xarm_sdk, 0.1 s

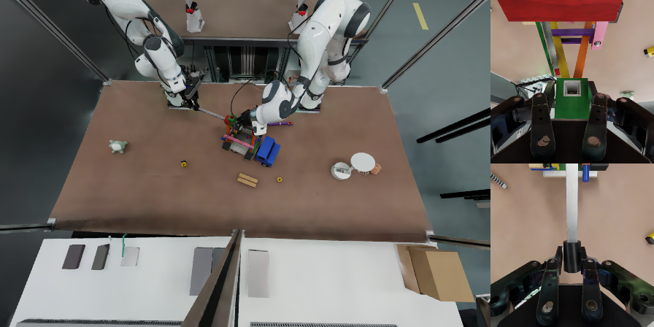R 268 -284 275, 11 21 -97, 91 -41 1, 24. L 379 -38 283, -28 -61 -74, 91 -42 0, 40. Camera 877 25 1053, -31 0 -95, -2 100 0
right.set_servo_cartesian([268.1, -283.9, 274.6, 179.3, -13.5, 65.9])
right.set_gripper_position(243)
left.set_servo_cartesian([378.8, -38.3, 283.4, -179.8, 42.1, 65.4])
left.set_gripper_position(401)

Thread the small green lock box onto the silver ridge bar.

right.set_servo_cartesian([268.9, -277.4, 283.5, 180.4, -14.9, 65.8])
right.set_gripper_position(0)
left.set_servo_cartesian([378.7, -38.3, 283.3, -179.8, 42.1, 65.4])
left.set_gripper_position(0)
